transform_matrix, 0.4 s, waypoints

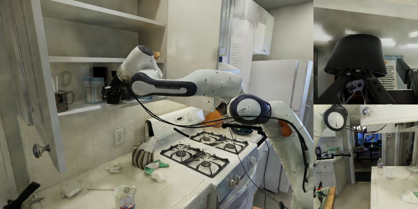R 873 -4 510, 75 -11 -65, 15 99 0, 46. Camera 251 659 667, 44 -87 -22, -89 -45 0
matrix: -0.640 0.151 0.754 0.873 0.101 0.988 -0.113 -0.004 -0.762 0.004 -0.648 0.510; gripper: 0.046

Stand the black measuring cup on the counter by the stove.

matrix: -0.625 0.142 0.768 0.879 0.089 0.990 -0.111 -0.004 -0.776 -0.001 -0.631 0.516
